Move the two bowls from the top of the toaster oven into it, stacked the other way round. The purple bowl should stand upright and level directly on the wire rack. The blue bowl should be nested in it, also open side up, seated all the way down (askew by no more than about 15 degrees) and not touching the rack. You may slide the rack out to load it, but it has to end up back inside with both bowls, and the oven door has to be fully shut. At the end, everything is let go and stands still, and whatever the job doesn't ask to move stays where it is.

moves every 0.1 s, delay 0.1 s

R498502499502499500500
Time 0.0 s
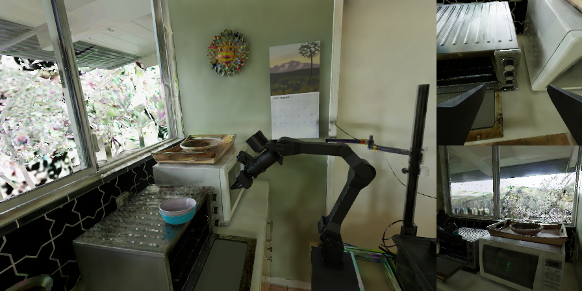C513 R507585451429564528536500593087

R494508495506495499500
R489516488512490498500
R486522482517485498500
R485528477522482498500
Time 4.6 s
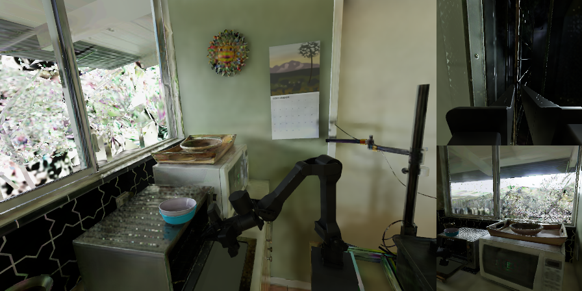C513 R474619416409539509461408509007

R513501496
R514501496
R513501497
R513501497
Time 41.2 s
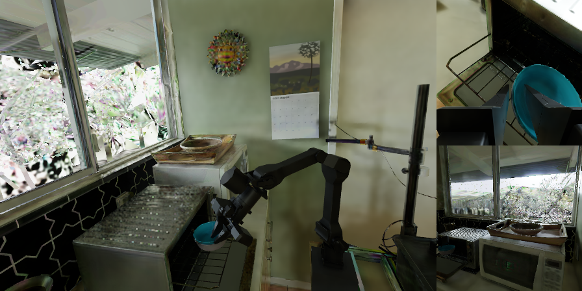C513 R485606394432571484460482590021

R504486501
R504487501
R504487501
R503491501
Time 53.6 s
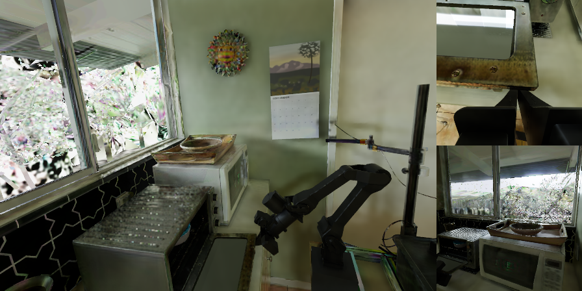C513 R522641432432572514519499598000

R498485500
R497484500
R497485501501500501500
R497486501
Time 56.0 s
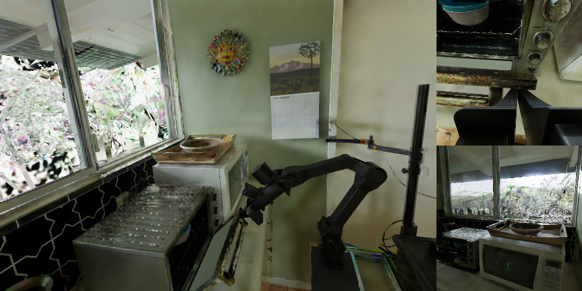C513 R509613436427567514519500598000

R490491502501500501500
R490491502
R490491502
R490491503
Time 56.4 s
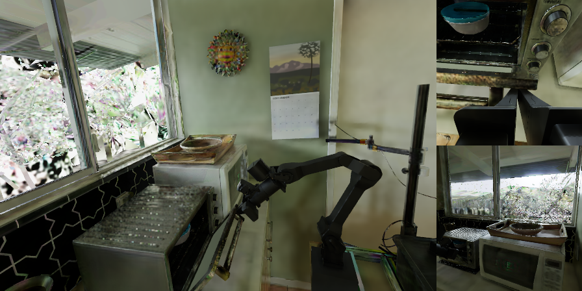C513 R505609436427566514519499598000

R490492503500500501500
R489491503
R489492503
R489493503500500501500
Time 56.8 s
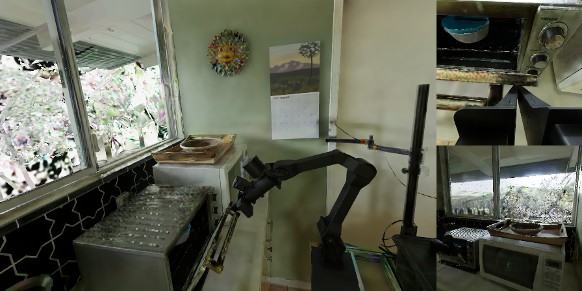C513 R501606438426566515519499598000

R491495502
R492495501
R493496501
R495497502500500501500
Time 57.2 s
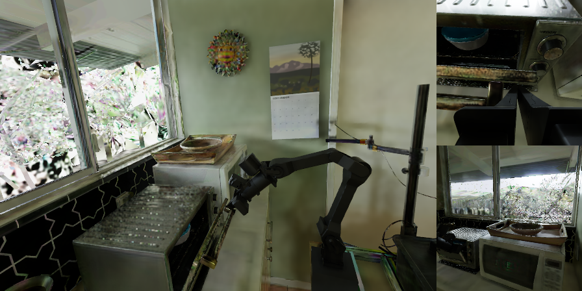C513 R497604439426565515519499598000

R495497502
R496498501
R495498501
R495498501
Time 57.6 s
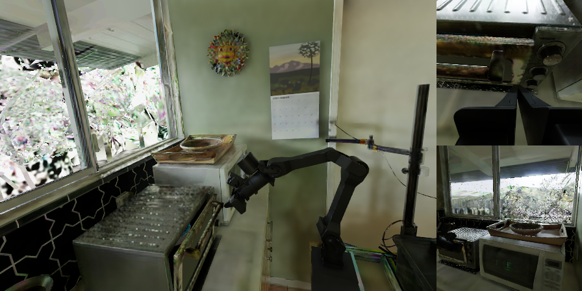C513 R496604439425565515519500598000

R496499501
R497498501501500501500
R496499501
R496498501
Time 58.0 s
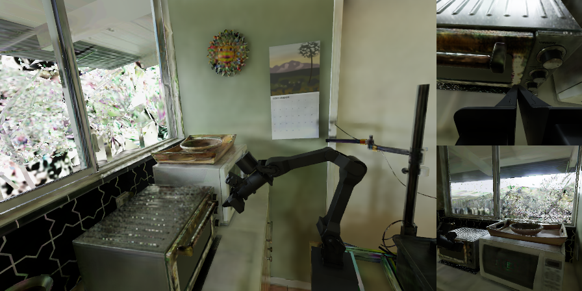C513 R494603439425564515519499598000

R496498501
R496498501
R495499501
R496499501
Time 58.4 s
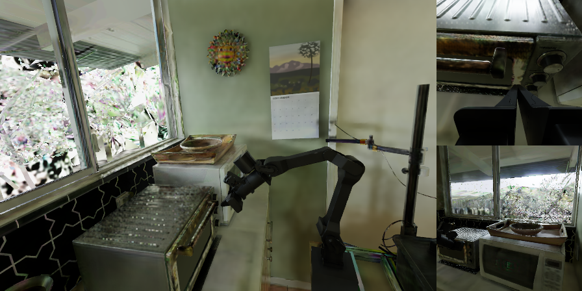C513 R492602440425564515519499598000

R498498500
R499499500
hold
hold
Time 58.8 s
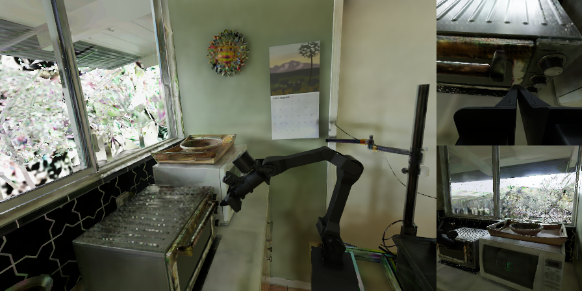C513 R492602440425564515519499598000

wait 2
R504496500500500501540
R508493498500500501540
R510493497500500500540
R510492497500500500540
R509491497500500500531
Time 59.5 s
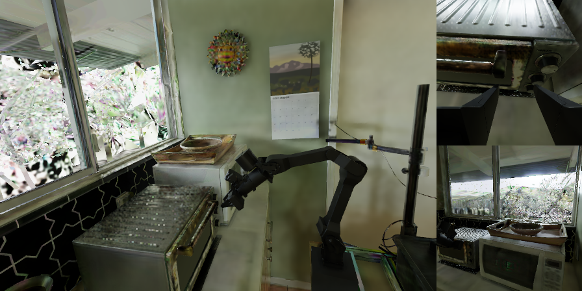C513 R495599439424564515519499598060

R509491498500500500519
R510492498
R510491498
R510491497
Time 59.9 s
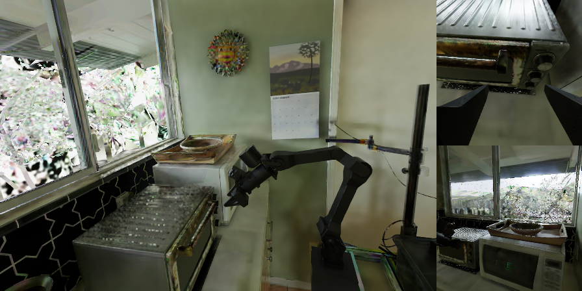C513 R498596438424564515519499598079

R510491497
R510492498
R510492497
R505495498
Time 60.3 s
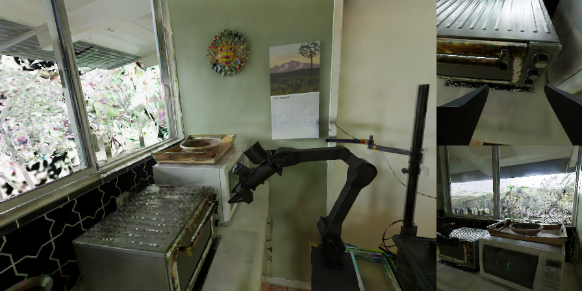C513 R502593437424564515519499598079

R502498500
hold
hold
hold
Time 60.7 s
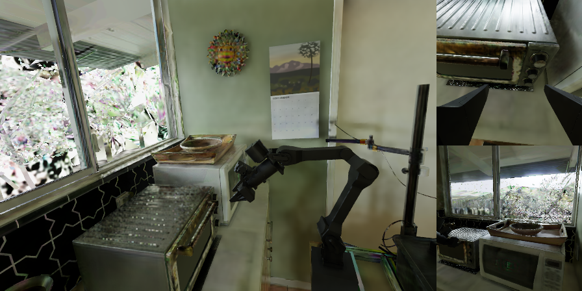C513 R503592437424563515519499598079

hold
hold
hold
hold
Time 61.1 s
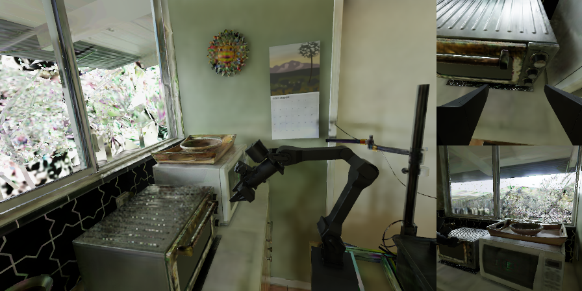C513 R503592437424563515519499598079

hold
hold
hold
hold
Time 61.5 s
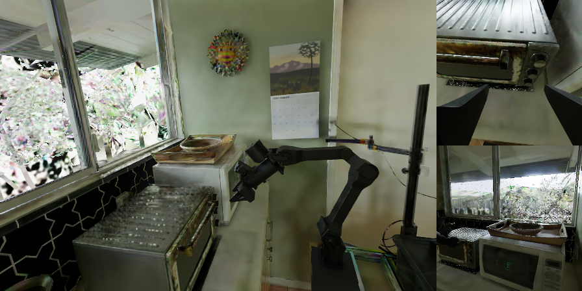C513 R503592437424563515519499598079

hold
hold
hold
hold
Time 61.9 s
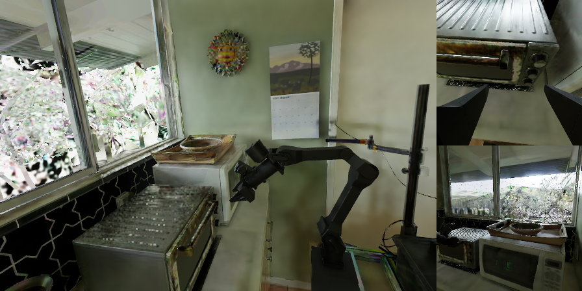C513 R503592437424563515519499598079

done
